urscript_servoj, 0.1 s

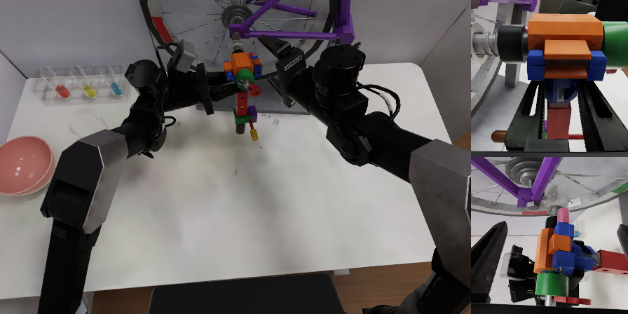R joints 24 111 -78 -21 6 78, 491 -97 251, 84 49 -24, -12 -26 -96, 97. L joints -24 143 -102 -53 -58 -19, 481 -38 212, 12 -99 12, -98 -9 20, 30. Camera 87 -3 696, 42 -3 -91, -7 -100 0
servoj([0.4203, 1.9435, -1.3613, -0.3705, 0.1040, 1.3593]) # right
rq_move(3) # right
servoj([-0.4247, 2.4933, -1.7797, -0.9290, -1.0195, -0.3380]) # left
rq_move(177) # left

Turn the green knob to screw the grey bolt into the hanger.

servoj([0.4188, 1.9478, -1.3456, -0.3978, 0.1087, 1.3615]) # right
rq_move(0) # right
servoj([-0.4156, 2.5183, -1.8290, -0.9080, -1.0250, -0.3409]) # left
rq_move(255) # left
